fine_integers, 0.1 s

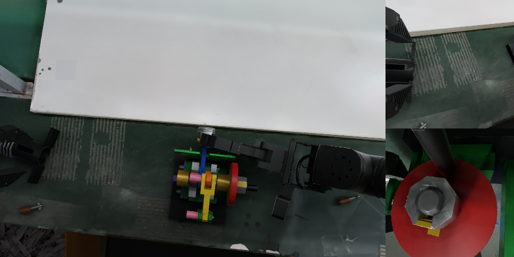R 339 -12 39, 20 95 -24, -8 26 96, 40. L 268 382 75, 25 -38 -89, -92 19 -34, 69. Camera 203 9 893, 18 2 -98, 9 -100 0
33871,-1220,3878,819,23183,17934,3968,26806,38187,7535,18434,-23949,7327,6903

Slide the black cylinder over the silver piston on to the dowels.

33854,-1216,3877,822,23165,17930,0,26127,40764,7435,18502,-24453,8004,7019
